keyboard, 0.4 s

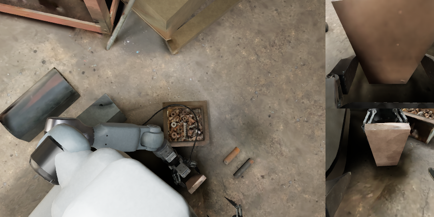R 215 1315 -167, -59 50 64, 73 -2 69, 100. L 135 1388 -74, 61 52 -60, -71 1 -71, 78. Camera 1455, 0 98 17, 100 0 0

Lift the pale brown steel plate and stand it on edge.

L> f1 x42
